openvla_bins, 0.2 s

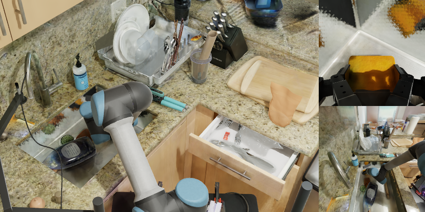R -298 45 2186, 5 10 99, 100 6 -6, 63. Camera 1563, 0 -73 -68

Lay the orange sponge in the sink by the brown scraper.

128 128 128 129 128 128 255
